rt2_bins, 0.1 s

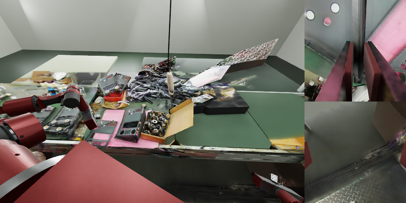R 613 -407 -84, 70 3 -71, 2 -100 -2, 92. L 357 584 59, 8 -5 -100, -52 -86 0, 10. Base. Head 28 40. Camera 83 30 704, 67 36 -65, 48 -88 1

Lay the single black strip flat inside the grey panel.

0 128 128 128 128 128 128 1 129 128 126 128 127 128 255 128 128 128 128 128
